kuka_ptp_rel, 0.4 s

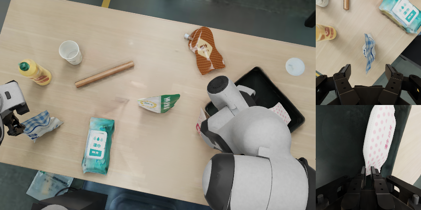R joints 4 39 -4 -123 -47 137 19, 464 -336 64, -22 -53 -82, -30 -76 57, 10. L joints 19 -18 9 -163 5 144 30, 318 414 273, 0 0 -100, -78 -63 0, 66. Camera 258 -43 1300, 18 4 -98, 22 -98 0

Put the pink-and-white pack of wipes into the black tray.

R: PTP_REL {A1 0.25, A2 0.07, A3 -0.34, A4 -0.12, A5 0.64, A6 0.49, A7 -0.49}
R: GRIP(26.5)
